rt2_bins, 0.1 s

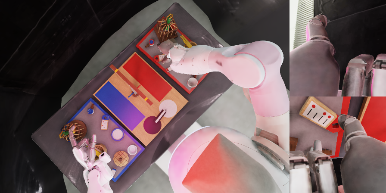R 538 -247 69, 0 1 -100, -83 56 1, 51, tips -53 -64 201, -50 -125 201, -25 -78 96, -5 -80 91, 13 -87 81. L 492 285 249, 50 -86 12, 84 44 -32, 95, tips -61 43 197, -63 155 196, -27 76 99, -5 79 94, 13 84 84. Camera 381 40 1010, 6 -6 -100, -69 -73 0

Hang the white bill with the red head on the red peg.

0 128 128 128 128 128 127 110 128 128 128 128 128 128 128 128 128 128 128 128 128 128 128 128 128 128 128 128 128 0 128 128 128 128 128 128 128 128 128 128 128 128 128 128 128
